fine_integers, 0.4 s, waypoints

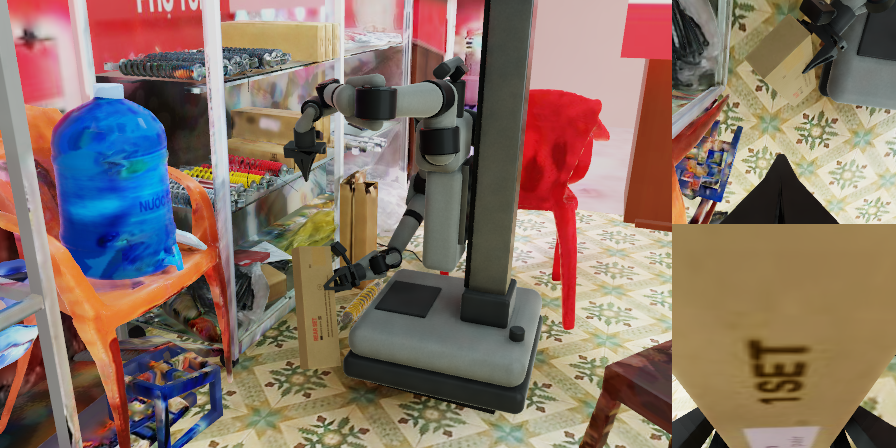R 301 126 260, 53 84 -12, 71 -52 -47, 52. L 334 155 593, 0 -8 -100, -99 -13 1, 0. Camera -362 1679 1071, 35 -87 -34, -93 -37 0
30060,12608,26022,-17867,-4610,-12009,5229,33411,15530,59315,23171,-20306,867,0

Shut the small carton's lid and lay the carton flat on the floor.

32195,10108,24538,-19179,1097,-11078,4944,33409,15518,59320,23168,-20310,874,0
